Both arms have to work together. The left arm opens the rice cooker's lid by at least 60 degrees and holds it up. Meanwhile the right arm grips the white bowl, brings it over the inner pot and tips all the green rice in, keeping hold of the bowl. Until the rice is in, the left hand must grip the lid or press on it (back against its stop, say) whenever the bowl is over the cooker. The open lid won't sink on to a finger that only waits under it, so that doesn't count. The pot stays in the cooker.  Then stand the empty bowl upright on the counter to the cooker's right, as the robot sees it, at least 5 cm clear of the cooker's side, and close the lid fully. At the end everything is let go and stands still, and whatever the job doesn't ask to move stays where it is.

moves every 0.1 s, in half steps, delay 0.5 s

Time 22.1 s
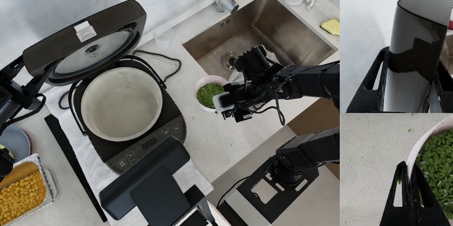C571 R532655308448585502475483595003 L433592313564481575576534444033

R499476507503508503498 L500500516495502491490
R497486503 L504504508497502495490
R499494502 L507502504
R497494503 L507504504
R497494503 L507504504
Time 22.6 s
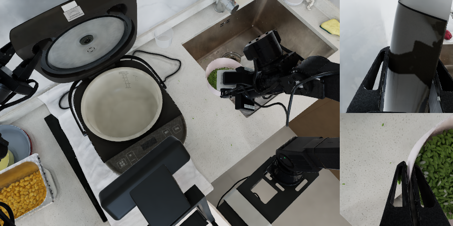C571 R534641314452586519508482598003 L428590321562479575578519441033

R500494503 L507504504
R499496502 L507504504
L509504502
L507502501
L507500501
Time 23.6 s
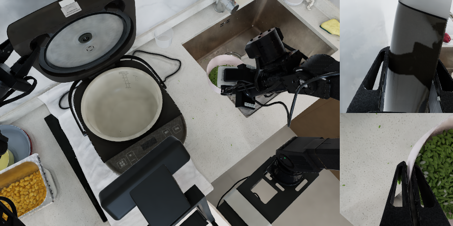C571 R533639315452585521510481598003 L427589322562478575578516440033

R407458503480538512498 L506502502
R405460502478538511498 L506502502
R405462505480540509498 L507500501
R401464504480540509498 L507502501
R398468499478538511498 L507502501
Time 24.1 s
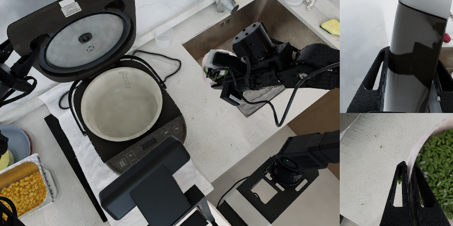C571 R524631317453584528538491592003 L427589322562478575578516440033

R385476488476532514498 L507502501
R376486478473526517498 L507500501
R371502464474514522498 L507500501
R375516454477506525498 L507502501
R378520447477500528498 L507502501
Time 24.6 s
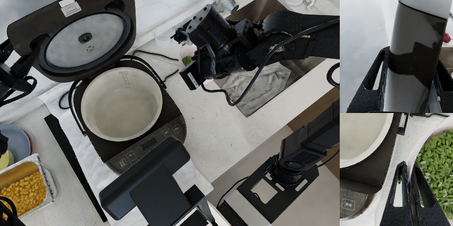C571 R503618320454583532572514568003 L427589322562478575578516440033

R380520445477496531498 L507500501
R397518452476498532498 L507502501
R411516458475500534498 L507502501
R439516470476500529498 L507502501
R460510480476500527498 L507502501
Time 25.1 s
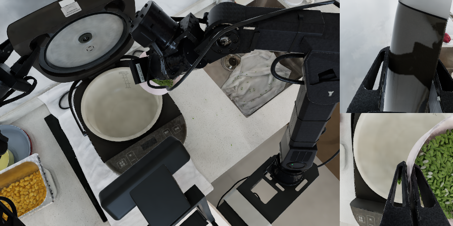C571 R476613314442578523577543547003 L427589322562478575578516440033

R482506493474502525498 L507500501
R495500506476504527498 L507502501
R507496514476504527498 L507502501
R512492517474504528498 L507502501
R515492520473504527498 L507502501
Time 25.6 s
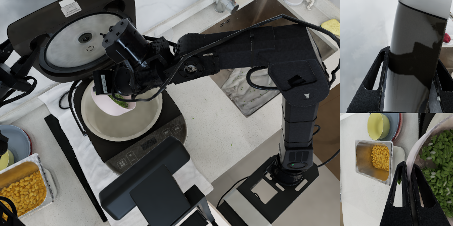C571 R454614304420560508559573535003 L427589322562478575578516440033

R516494518474504525498 L507500501
R518496520477502522498 L506502502
R518498520478500521498 L507500501
R519498521478502521498 L507500501
R518500520476502519498 L507502501
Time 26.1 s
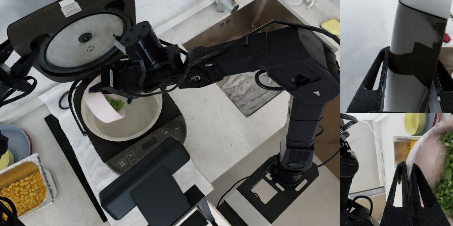C571 R453614304408540496539591513003 L427589322562478575578516440033

R519504521475500518498 L507502501
R519506521476498519498 L507500501
R519510524476500517498 L507500501
R518516522474500515498 L507502501
R516516518480498512498 L507502501
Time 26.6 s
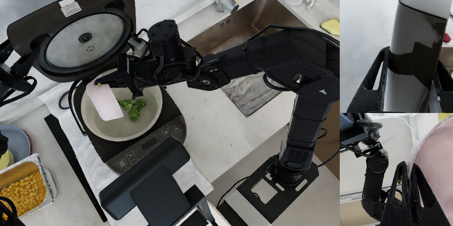C571 R456612308402519490520598491003 L427589322562478575578516440033

R511518515485498509498 L507502501
R505514509492500504498 L507500501
R502514504 L507502501
R499510502 L507502501
R499508502 L507502501
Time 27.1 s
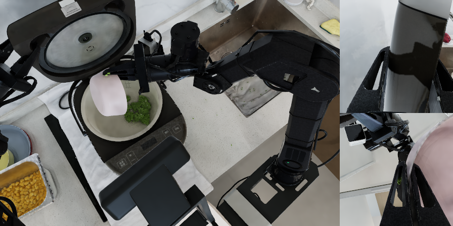C571 R461609312401499486503596471003 L427589322562478575578516440033

R500508500 L507500501
R500506500 L507500501
R500504500 L507500501
L507502501
L507502501
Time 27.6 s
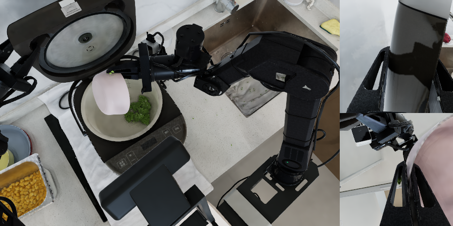C571 R462610313401494486500594465003 L427589322562478575578516440033

L507502501
L507500501
L506502502
R510500503508500494498 L507502501
R520502504516500487498 L507500501
R539498509530500476498 L507502501
R554486510541500469498 L507502501
R564474514546500466498 L507502501
R568468515551500467498 L507502501
R570472516550500464498 L506502502
R568476515550500464498 L507502501
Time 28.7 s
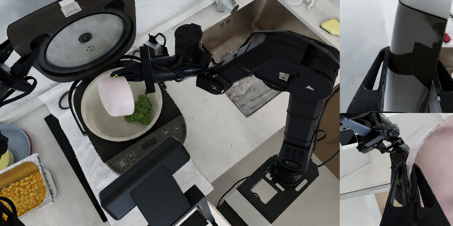C571 R464616314401505485510596473003 L427589322562478575578516440033

R571484512549498463498 L507502501
R576494508547498461498 L507500501
R583510503544494459498 L507500501
R589520498544490456498 L506502502
R598536495541488453498 L520504485493500499490
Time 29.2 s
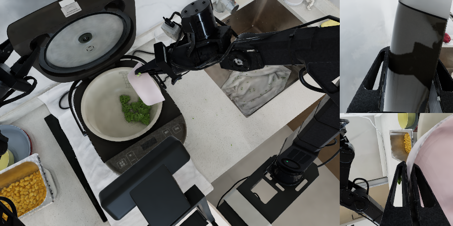C571 R479616317410543493542590514003 L427589322562478575578516440033

R603544491538486454498 L534506468490498500490
R607564487537486452498 L558518442481498498533
R602574486537486452498 L576516420478498498533
R585594482531488459498 L586524408469496500540
R564606482528488466498 L573522405465488502532
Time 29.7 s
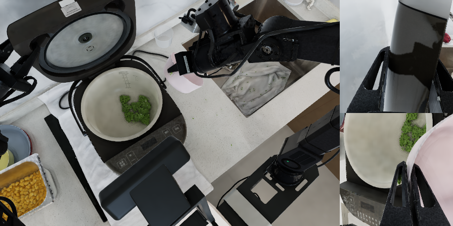C571 R499621321433573515569553549003 L427590321562479575578517440033

R541622479522488474498 L564524416459486503519
R526630478516490477498 L557524425458484507507
R518636478513492477498 L550530433458484507500
R516640477512492476498 L552534434459486505500
R515618479507492479498 L548546441457486506500
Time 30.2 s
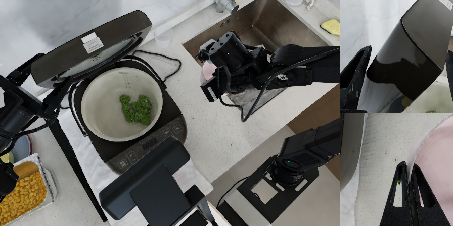C571 R523640320464586537576504565003 L442594306557493582582504443077

R515598479502492481498 L546554447457486506500
R511570486501496486498 L542564455457486506500
R509556489500496490498 L539576459457486506500
R505542494498496493498 L532588467459488505500
R505534494499498494498 L527596476462488505500
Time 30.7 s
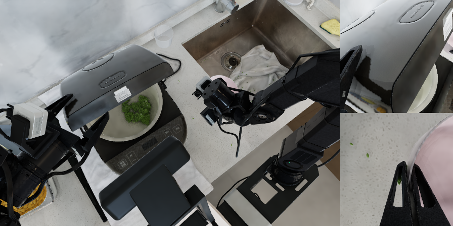C571 R527668317474583549572482568003 L456604290544529585590486458089

R504520498500500497538 L517588486469492506500
R505510497498498496538 L510576490478496505500
R504504498500500497527 L502562494483496504500
R500500500501500498508 L500556497486496504500
R503480490501498498505 L498554490483498504500
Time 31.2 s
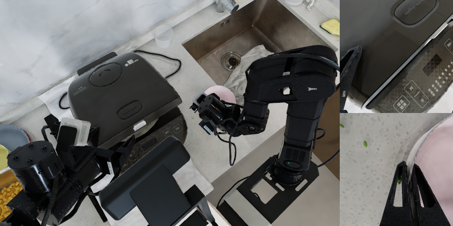C571 R528681315477583550569477569003 L466620280532559574595476478089

R507460482 L496552483482500506500
R500500500500500500500 L500500500500500500500
R500500500500500500500 L500500500500500500500
R514508493498500493500 L496506499
R508498494 L490506502
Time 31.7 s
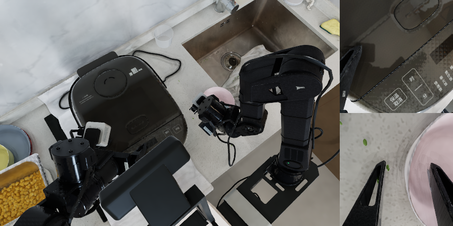C571 R528683315478584550568477569040 L469633278528570566596475486089

R497496500 L490506502
R498496499 L490506502
L490506502
R498478493502500501538 L488482495
R497460487502500501538 L489456488
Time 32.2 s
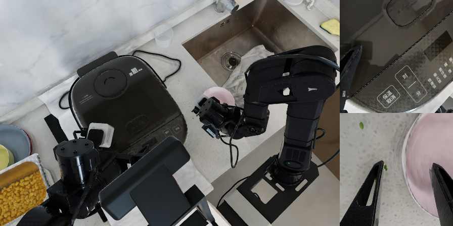C571 R531682313482585549567475569044 L471634277529571564595474486089

R498422483503498513500 L467434468514500509505
R498392483504496524484 L447416454530502514505
R511376493505496538509 L435424441534502515508
R517374504505498548517 L437444441533500517506
R519398508504500542526 L450464454524498512505
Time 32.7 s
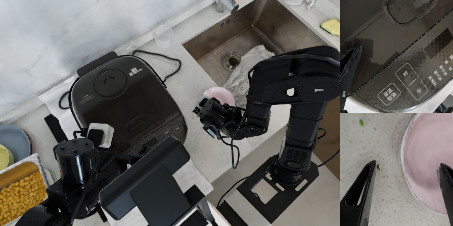C571 R532680312483586549567474569067 L471634276529573562596474486089

R517420511506502534514 L463474467516498508500
R511454509505504519508 L476482485511498506500
R506478505501504508500 L485492496506498502500
R502494501 L492494501
L493494502
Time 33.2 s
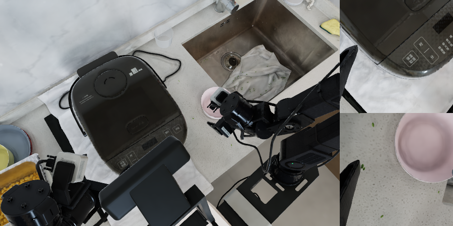C571 R535662308468582548568484572087 L461620265524563574597488479098

L495492503
L493492502
L496494502
L497494500
L497496500
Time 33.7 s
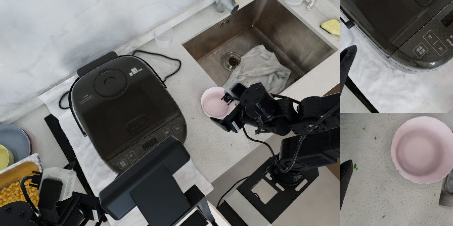C571 R537652309457576550570493571101 L457618261521559578598493479100

hold
hold
hold
hold
hold
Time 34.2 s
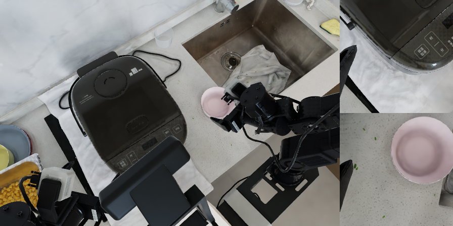C571 R537652310457576550570493571101 L457617261520559578598494479100

hold
hold
hold
hold
hold
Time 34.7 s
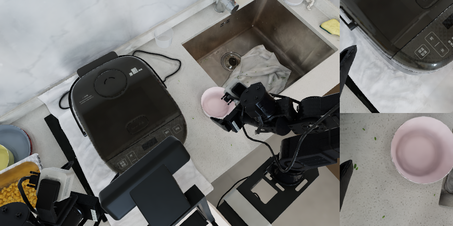C571 R537652310457576550570493571101 L456617261520558579598494480100

hold
hold
hold
hold
hold
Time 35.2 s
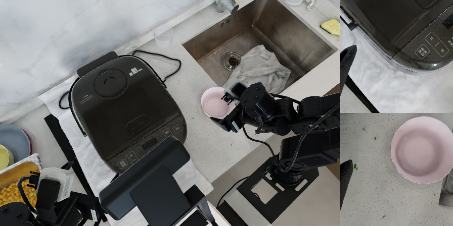C571 R537652310457576550570493571101 L456617261520558579598494480100

done
